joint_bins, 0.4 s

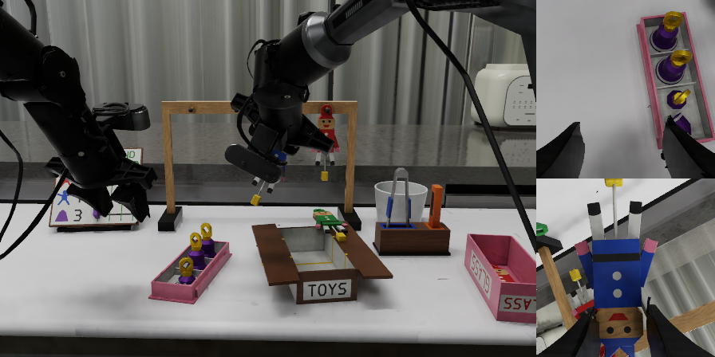R joints 39 113 -84 -71 34 -62, 489 -55 184, 85 0 -52, 25 88 40, 30. L joints -20 91 -51 -4 23 3, 351 154 117, 50 -19 -85, -35 -94 1, 50. Camera -271 -71 323, 97 5 -25, 5 -100 0

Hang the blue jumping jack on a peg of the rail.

119 156 92 110 123 74 49 128 128 128 128 128 128 128
